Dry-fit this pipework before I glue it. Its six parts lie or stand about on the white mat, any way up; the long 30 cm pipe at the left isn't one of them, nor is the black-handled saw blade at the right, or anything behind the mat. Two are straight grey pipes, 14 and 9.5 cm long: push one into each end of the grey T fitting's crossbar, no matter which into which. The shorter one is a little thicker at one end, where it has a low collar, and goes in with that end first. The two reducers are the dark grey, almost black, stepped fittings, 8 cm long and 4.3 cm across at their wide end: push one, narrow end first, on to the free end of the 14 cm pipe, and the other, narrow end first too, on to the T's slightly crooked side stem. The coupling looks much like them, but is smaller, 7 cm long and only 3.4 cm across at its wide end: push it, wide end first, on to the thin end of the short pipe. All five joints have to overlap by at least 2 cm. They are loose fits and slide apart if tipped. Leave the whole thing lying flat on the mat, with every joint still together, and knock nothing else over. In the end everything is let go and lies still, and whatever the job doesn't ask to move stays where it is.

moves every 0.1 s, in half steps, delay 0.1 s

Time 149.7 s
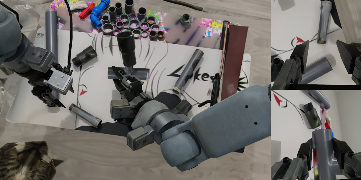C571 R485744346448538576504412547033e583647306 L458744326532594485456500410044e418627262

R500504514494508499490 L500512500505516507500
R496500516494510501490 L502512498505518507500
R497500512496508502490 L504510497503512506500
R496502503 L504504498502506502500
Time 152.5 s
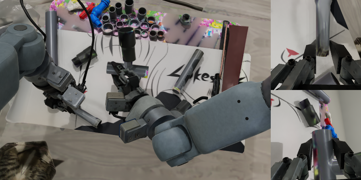C571 R485745349453542578507414551033e580646306 L461758322525596485446500416021e421630266

L503448504
L503480504e493498493
hold
hold
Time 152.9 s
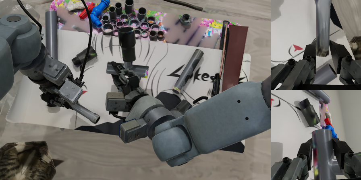C571 R485745349453542578507414551033e580646306 L461750323525596485446501416021e420626264

hold
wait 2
L501482508503490508490
L500466514506480517490
L502460534510478519490
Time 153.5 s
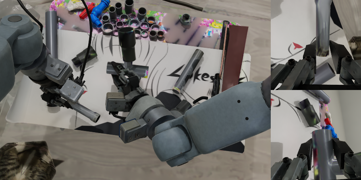C571 R485745349453542578507414551033e580646306 L461748324522597488451500413021e421625264

L498468546510476517490
L489478559508476517490
L481480570508478517490
L485486559507484511490
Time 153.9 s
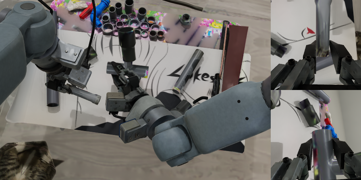C571 R485745349453542578507414551033e580646306 L460742336509600497468500405021e426620265

L490492549503484508490e514520518
L490496547503484508490e514526520
L500494548503488506490
L497494538503490506490
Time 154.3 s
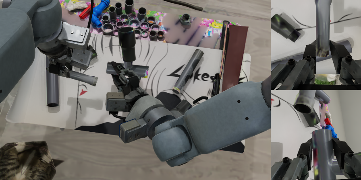C571 R485745349453542578507414551033e580646306 L458741343504600499477500403021e430622268

L499496528503492504490
L506500519502492504490e503518508
L512502514500494504490e501520508
L521502511500494500490
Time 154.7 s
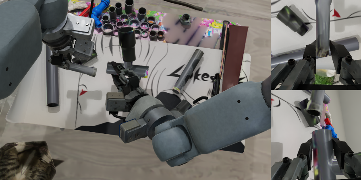C571 R485745349453542578507414551033e580646306 L458740348500600500483500401021e433625271

L515500510502494502490
L513502510
L515502510502496502490
L511502507
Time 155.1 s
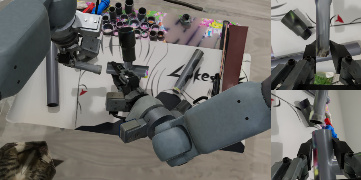C571 R485745349453542578507414551033e580646306 L461741350498600501487501401021e434627272

L507500505e494514503
L502500504e490514501
hold
hold
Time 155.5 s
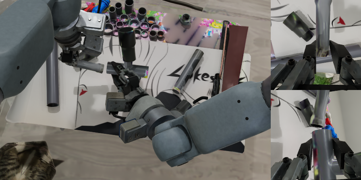C571 R485745349453542578507414551033e580646306 L462741350498600501488501401021e434628273

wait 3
L508498501
L516498500
L516498500
L514500498
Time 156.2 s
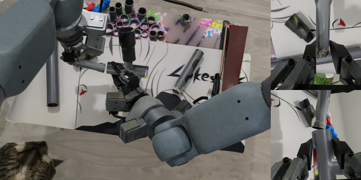C571 R485745349453542578507414551033e580646306 L463741351498600501488501401021e435628273

L514500498
L514496498e492510499
L510490499e488510499
L508490497
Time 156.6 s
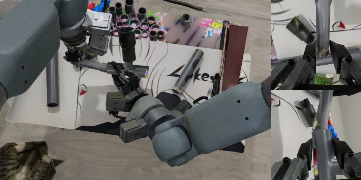C571 R485745349453542578507414551033e580646306 L465740351497600501488501401021e435629273

L506490499500500496490
L504498498499500490490
L504502498498500484490
L508510499496500479490
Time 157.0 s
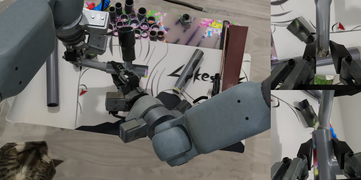C571 R485744349452541578507414550033e580646306 L465740350503600501488501401021e432631272

L508514499496500479490
L510514499496500479490
L508516499498500480490
L510514499498500484490e478532495
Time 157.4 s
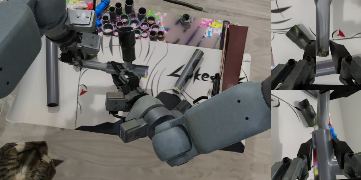C571 R485745349453542578507414551033e580646306 L467742350515599499488501401021e428635272

L512514497498500486490
L520510498499500490490
L518506498
L518504498500500496490
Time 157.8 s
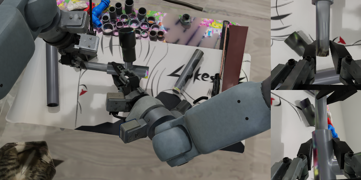C571 R486745349453542578507414551033e580646306 L469744350523597498488501401021e425639271

L523504497
L521502496
L521500496
L521500496
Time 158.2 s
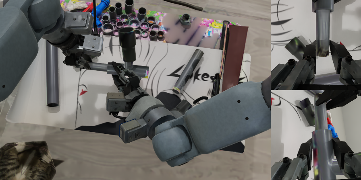C571 R486745349453542578507414551033e580646306 L472745350525597498488501401021e425640271

L521500496
L521500496
L516500498
L510500499
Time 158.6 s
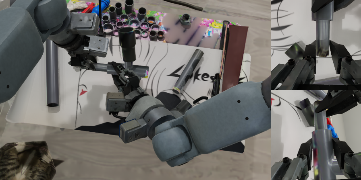C571 R485745349453542578507414551033e580646306 L475745349525597498488501401021e426640272

L504500498
L504500498
L504500498
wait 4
L502500500498500500520
L502500500498500500520
L502500500500500500517
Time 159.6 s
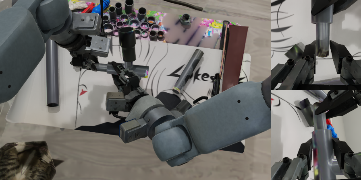C571 R485745349453542578507414551033e580646306 L476745349525597498488501401028e426640272

L494500501500498502505
L494500501
L496500502
hold
